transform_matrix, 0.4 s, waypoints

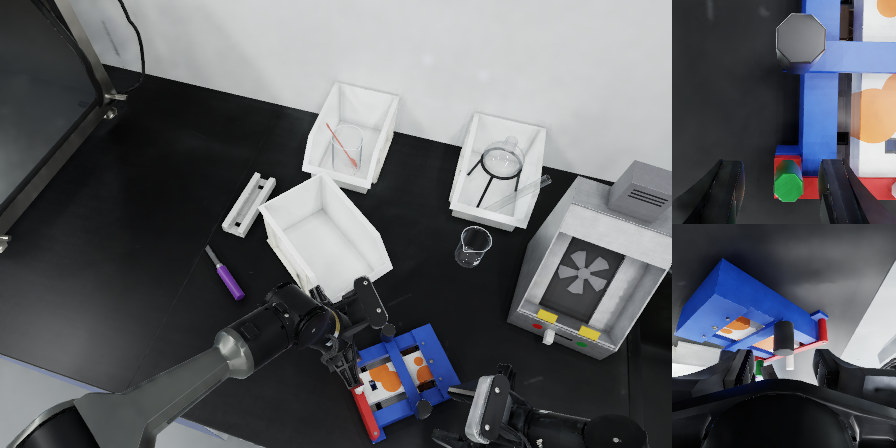R 329 -134 102, 8 71 -70, -99 11 -1, 48. L 396 39 71, 23 -27 -93, -77 -63 0, 34. Camera 171 -8 790, 51 16 -84, 30 -95 1
right matrix: -0.074 -0.994 0.082 0.329 -0.698 0.110 0.707 -0.134 -0.712 -0.005 -0.702 0.102; gripper: 0.048
left matrix: 0.591 -0.774 0.227 0.396 -0.724 -0.633 -0.274 0.039 0.355 -0.002 -0.935 0.071; gripper: 0.034

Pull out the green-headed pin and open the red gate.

right matrix: -0.080 -0.993 0.081 0.332 -0.699 0.114 0.706 -0.101 -0.711 -0.001 -0.704 0.066
left matrix: 0.584 -0.780 0.223 0.393 -0.731 -0.625 -0.273 0.038 0.352 -0.003 -0.936 0.069
